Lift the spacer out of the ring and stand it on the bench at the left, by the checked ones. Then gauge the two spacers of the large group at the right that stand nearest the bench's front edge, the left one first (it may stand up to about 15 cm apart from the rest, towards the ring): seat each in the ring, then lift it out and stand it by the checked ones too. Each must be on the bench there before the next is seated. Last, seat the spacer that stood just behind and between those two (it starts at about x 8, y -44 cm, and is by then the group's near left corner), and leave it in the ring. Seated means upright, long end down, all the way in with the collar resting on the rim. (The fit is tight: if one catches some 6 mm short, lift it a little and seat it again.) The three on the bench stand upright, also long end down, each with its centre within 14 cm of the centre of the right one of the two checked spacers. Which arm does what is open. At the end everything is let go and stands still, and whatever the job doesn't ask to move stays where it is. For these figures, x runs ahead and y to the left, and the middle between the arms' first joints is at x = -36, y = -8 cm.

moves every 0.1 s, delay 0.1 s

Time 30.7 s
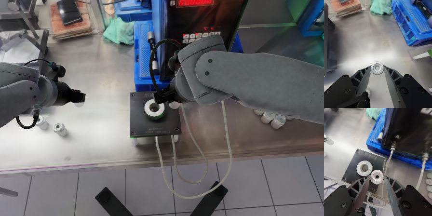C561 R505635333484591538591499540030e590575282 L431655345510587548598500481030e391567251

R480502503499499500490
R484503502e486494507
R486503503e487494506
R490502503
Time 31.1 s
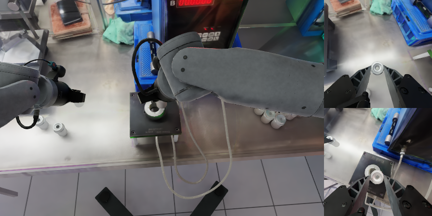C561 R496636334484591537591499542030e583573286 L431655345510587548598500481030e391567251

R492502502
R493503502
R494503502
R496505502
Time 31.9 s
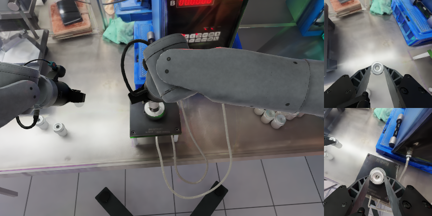C561 R492637334484591537591499542030e578573288 L431655345510587548598500481030e391567251

R499507501
R500505501
R500503501
R501502501
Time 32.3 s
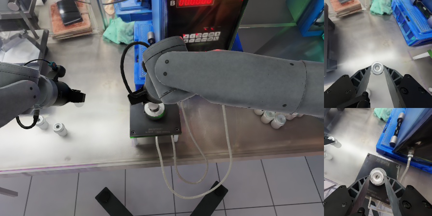C561 R491639334484591537591499542030e578574289 L431655345510587548598500481030e391567251

R501502501
R501502501
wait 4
R501501499 L500506500
R501503499 L500512500
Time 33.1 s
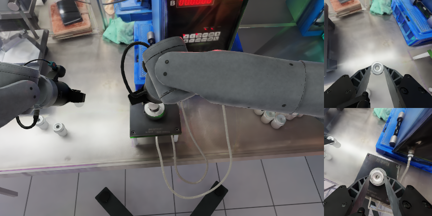C561 R492639334484591537591499542030e578574289 L431656346510587549598500481030e391568251

R502504498 L500515499
R502504497 L499516499
R501503497 L499514500
R501502498 L498514500
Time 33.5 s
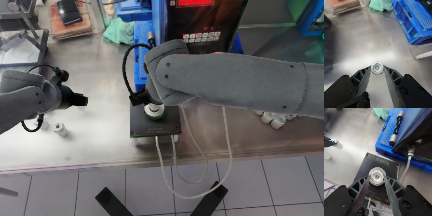C561 R492640334484591537591499541030e578575289 L431662346510587549598500481030e392569253

R500502499 L498513500
L499513499
R500501499 L499510499
R500503499 L499509499
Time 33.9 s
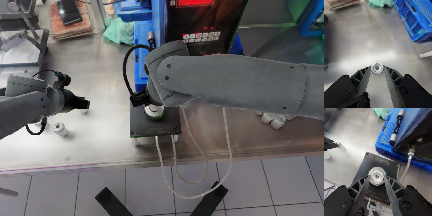C561 R492641334484591537591499541030e579575289 L431666345510587548598500481030e393570255

R500504499 L498508500
R500504498501500501490 L499505500500500500518
R500503499502500501490 L499503500500500500518
R500503499502499501490 L499500500500500500513
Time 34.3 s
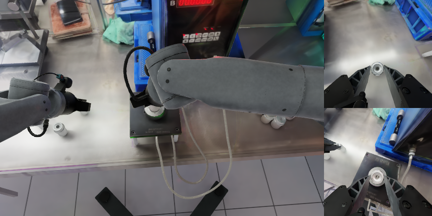C561 R492642334483591539591499541030e579576289 L431668346510587549598500481045e393571255

R500503499503499501490
R500503498 L499497499
R501503498 L499495499
L498494499
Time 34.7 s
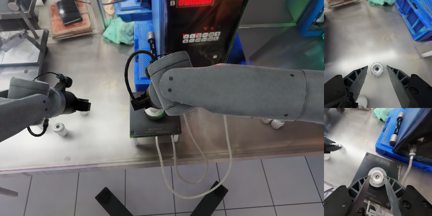C561 R492643334482589541591499542030e580577288 L431667346510587549598500480046e393571255

L498494500
R500501499501500501490 L499495500
L499495499
R500502498 L499496499
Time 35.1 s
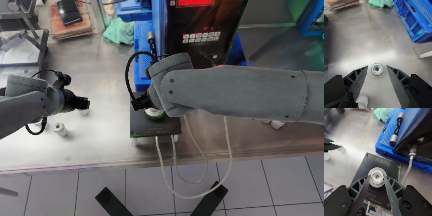C561 R492643334482589542591499542030e581577288 L431665346510587549598500480046e392570254

L498495499
L498495499
R500501499 L499495500
R500502499 L499496500
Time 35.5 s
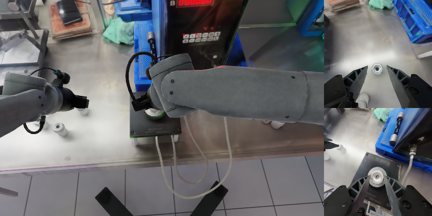C561 R493643334482589542591499542030e581577288 L431663346510587549598500480046e392569253

R500502499 L499495499
R500502499501500500490 L499495499
L499497499
L498499499
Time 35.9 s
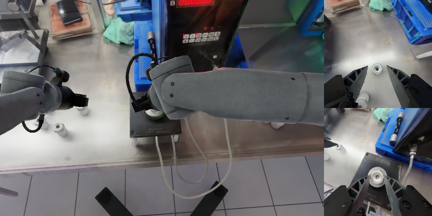C561 R492644334481588543591499542030e581577288 L431661346510587549598500480046e392569253

L498500499
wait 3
R500505499
R500509499
R500507499
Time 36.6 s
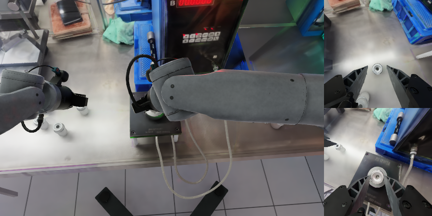C561 R493645334482588543591499542030e581578288 L431661346510587549598500481046e392569253

R500506499
R500506500
R500507500
R500506500
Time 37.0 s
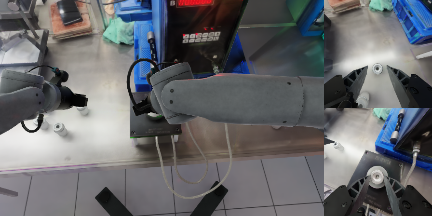C561 R493648333481588543591499542030e581579288 L431661346510587549598500481046e392569252

R500506500
R500506500
R500506500
R500504500
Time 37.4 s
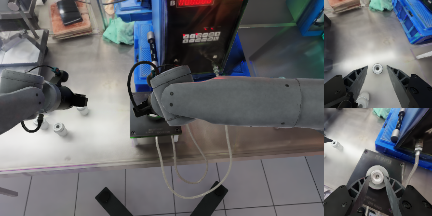C561 R493649333481588543591499542030e581580288 L431661346510587549598500481046e392569252

R500504500
R500504500
R500504500
R500504500
R500504500
R500504500
R500504500
R500504500
R500504500
R500504500
R500504500
R500504500
R500502500499500500515
R500500500499500500515
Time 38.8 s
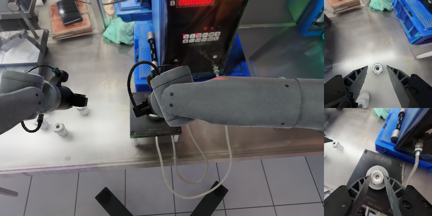C561 R493649333481588543591499542031e581580288 L431661346510587549598500481046e392569252

R500498500500500500511
R500495502
R504481502
R509469502
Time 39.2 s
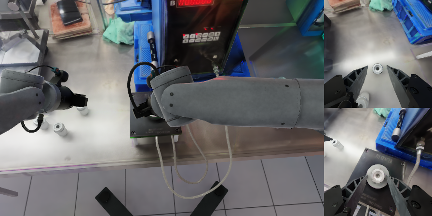C561 R493648332481589541591499542043e583579287 L431661346510587549598500481046e392569252

R520473503
R530484501501502500500
R535494500501503500500
R536497500501503501500
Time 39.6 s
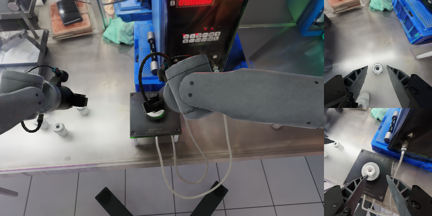C561 R503641332482589543591499541043e590577282 L431661346510587549598500481046e392569252

R537499499501503501500
R538498500501504500500
R537499499501504500500
R536498499501503500500
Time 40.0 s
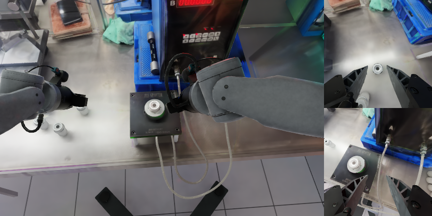C561 R517642331483588544593499538043e601578273 L431661346510587549598500481046e392569252

R537499499500503500500
R537498500501504501500
R537499499501504501500
R537499498501504500500
